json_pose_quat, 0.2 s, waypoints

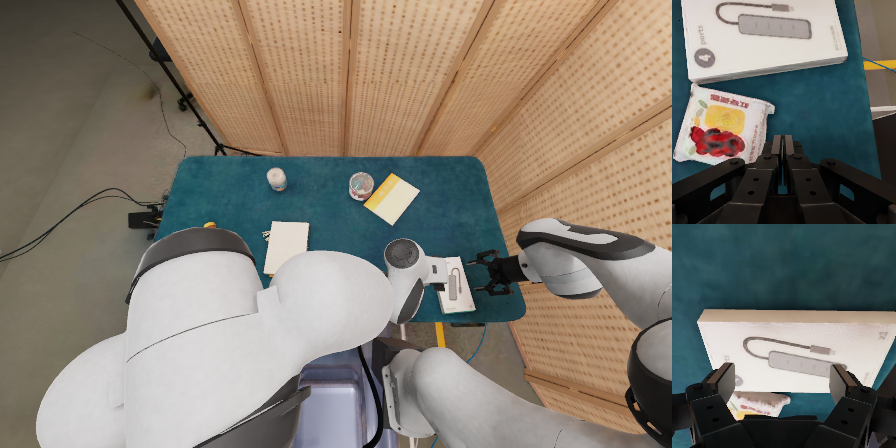R 319 -450 84, -8 45 -89, -98 -18 -1, 70. L 274 -251 97, -4 -41 -91, -100 -1 4, 1. Camera 158 8 846, 37 4 -93, 10 -99 0
{"right": {"position": [0.319, -0.450, 0.084], "rotation": [0.152, -0.748, 0.621, 0.179], "gripper": 0.070}, "left": {"position": [0.274, -0.251, 0.097], "rotation": [0.161, 0.698, -0.685, 0.133], "gripper": 0.001}}

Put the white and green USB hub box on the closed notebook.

{"right": {"position": [0.314, -0.476, 0.067], "rotation": [0.144, -0.753, 0.616, 0.181]}, "left": {"position": [0.278, -0.290, 0.075], "rotation": [0.131, 0.736, -0.651, 0.132], "gripper": 0.000}}
